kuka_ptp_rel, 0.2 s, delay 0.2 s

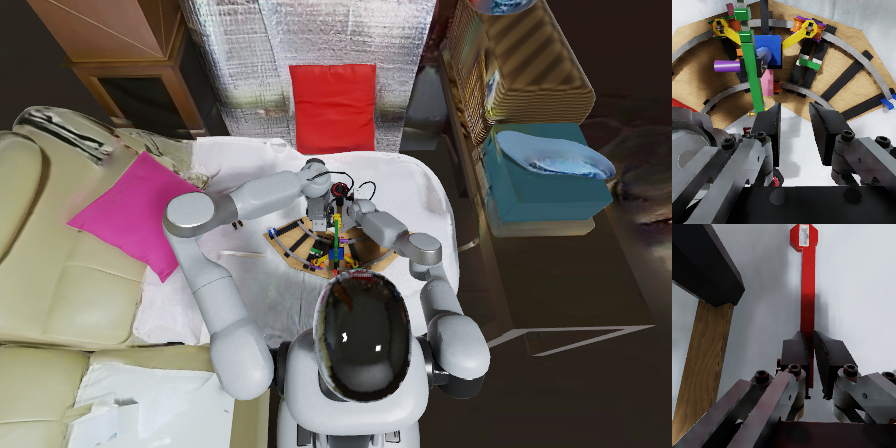R joints -3 87 -61 28 99 -25 24, 720 -64 27, 51 3 -86, 6 -100 1, 10. L joints -43 -64 86 -88 0 -35 65, 503 76 301, 3 -3 -100, 4 100 -3, 25. Camera -80 34 1396, 47 -1 -88, -2 -100 -1

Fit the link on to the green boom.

R: PTP_REL {A1 -0.18, A2 -0.49, A3 -0.02, A4 0.78, A5 -0.05, A6 0.66, A7 0.13}
R: GRIP(0.0)
L: GRIP(25.6)
